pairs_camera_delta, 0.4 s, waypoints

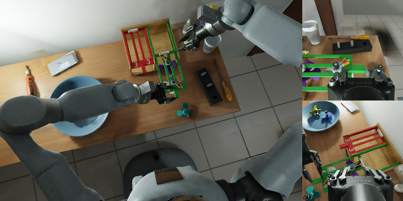R 118 -230 919, -50 14 85, 11 -97 23, 36. L 113 -34 1025, 74 -4 67, 24 95 -22, 44. Camera 1109, 0 -23 -97

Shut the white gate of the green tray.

R: position x=+0 y=+0 z=+0 rotation rx=+0.1 ry=+0.0 rz=+0.1 grip=+1 | L: position x=-25 y=-98 z=+23 rotation rx=-0.3 ry=+0.1 rz=+0.0 grip=-44
